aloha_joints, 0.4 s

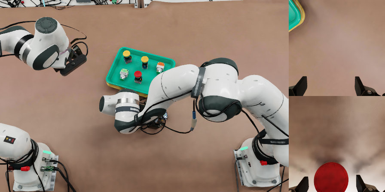R joints 67 50 9 -88 -21 88 -12, 192 -95 13, 6 -77 -64, 99 10 -4, 80. L joints -16 -22 -16 -153 7 138 104, 384 339 223, 19 9 -98, -63 78 -5, 79. Camera -242 -20 1168, 43 1 -90, -2 -100 -2
[-0.282, -0.387, -0.274, -2.662, 0.123, 2.401, 1.824, 0.89, 1.169, 0.877, 0.152, -1.541, -0.362, 1.543, -0.202, 0.91]

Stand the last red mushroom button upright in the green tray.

[-0.282, -0.387, -0.274, -2.662, 0.123, 2.401, 1.824, 0.90, 1.166, 0.829, 0.153, -1.614, -0.386, 1.588, -0.176, 0.45]
